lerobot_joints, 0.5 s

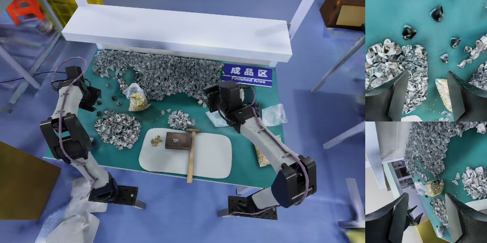R joints 29 91 74 -14 9 86, 419 -64 238, 81 28 -51, -43 -32 -85, 55. L joints 23 108 88 -45 -7 -56, 405 470 114, 34 27 -90, 93 -21 29, 59. Camera -86 0 929, 46 3 -89, 9 -100 1
{"right_j1.pos": 29.4, "right_j2.pos": 90.8, "right_j3.pos": 73.9, "right_j4.pos": -14.3, "right_j5.pos": 8.6, "right_j6.pos": 86.1, "right_grip.pos": 63, "left_j1.pos": 22.9, "left_j2.pos": 107.5, "left_j3.pos": 87.8, "left_j4.pos": -45.5, "left_j5.pos": -6.9, "left_j6.pos": -56.3, "left_grip.pos": 67}

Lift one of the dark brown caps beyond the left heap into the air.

{"right_j1.pos": 29.4, "right_j2.pos": 90.8, "right_j3.pos": 73.9, "right_j4.pos": -14.3, "right_j5.pos": 8.6, "right_j6.pos": 86.1, "right_grip.pos": 63, "left_j1.pos": 24.6, "left_j2.pos": 116.9, "left_j3.pos": 94.9, "left_j4.pos": -44.8, "left_j5.pos": -5.4, "left_j6.pos": -20.8, "left_grip.pos": 76}
